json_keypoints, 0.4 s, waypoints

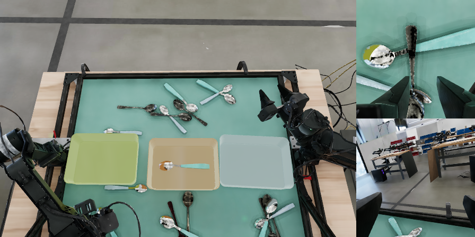R 188 -318 196, 90 43 1, 42 -87 -26, 80. L -263 257 77, -1 -1 -100, -91 -41 1, 27. Camera -290 -16 1016, 42 2 -91, 0 -100 -2
{"right": {"points": [80.0, -370.3, 195.5, 167.3, -275.0, 209.1, 209.1, -361.9, 183.2]}, "left": {"points": [-262.7, 258.5, 196.6, -284.8, 247.5, 76.9, -242.0, 266.7, 76.4]}}

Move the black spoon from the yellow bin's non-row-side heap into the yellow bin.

{"left": {"points": [-254.6, 268.5, 140.4, -277.3, 256.8, 20.7, -234.1, 276.8, 20.0]}}
